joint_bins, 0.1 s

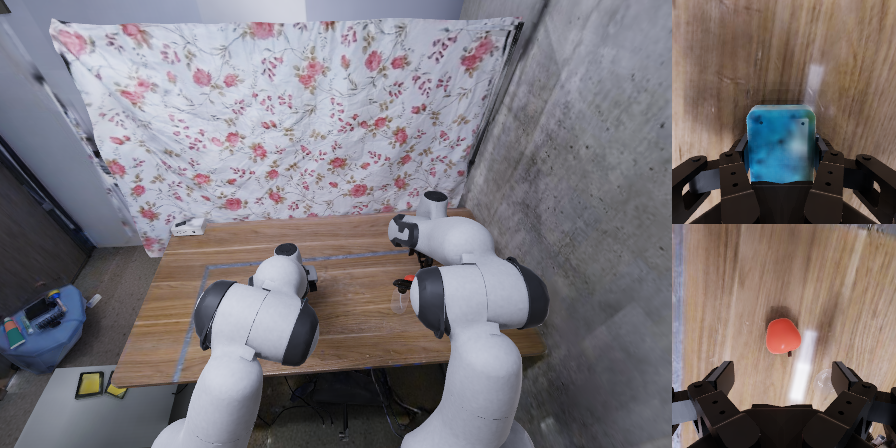R joints 3 20 -13 -114 6 133 21, 599 -346 146, 0 1 -100, -98 -18 0, 85. L joints -43 31 27 -124 -27 149 39, 541 114 20, 0 1 -100, -98 -18 0, 49. Camera -82 0 1076, 70 -5 -71, -8 -100 -1

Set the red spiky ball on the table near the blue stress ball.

128 130 128 127 129 131 127 255 128 129 128 129 128 128 128 26
